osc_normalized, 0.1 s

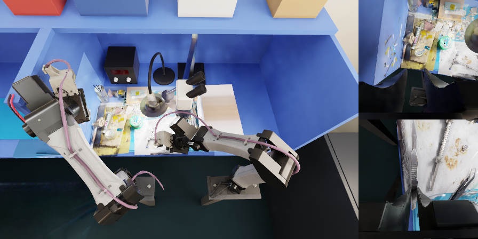R 161 27 23, 8 54 -84, 100 -3 8, 10. L 200 342 296, 69 13 -72, 18 -98 0, 30. Camera -117 33 852, 46 -3 -89, -2 -100 2

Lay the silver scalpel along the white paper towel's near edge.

[-0.001, 0.003, 0.002, 0.007, 0.001, 0.006, 0.21, 0.000, 0.000, 0.000, 0.000, 0.000, 0.000, 0.31]
